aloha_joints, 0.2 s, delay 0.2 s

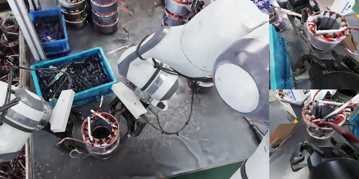R joints 8 14 8 -145 63 132 29, 347 -66 47, -26 64 -72, 93 36 -2, 88. L joints -11 15 -10 -143 -62 135 -36, 349 40 47, -26 -61 -74, -93 36 2, 88. Camera 6 2 884, 49 -19 -85, -29 -96 4
[-0.187, 0.258, -0.181, -2.501, -1.089, 2.354, -0.628, 1.00, 0.132, 0.242, 0.146, -2.539, 1.106, 2.310, 0.514, 1.00]

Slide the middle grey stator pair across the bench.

[-0.187, 0.269, -0.184, -2.495, -1.090, 2.354, -0.595, 1.00, 0.133, 0.249, 0.151, -2.541, 1.118, 2.320, 0.474, 1.00]
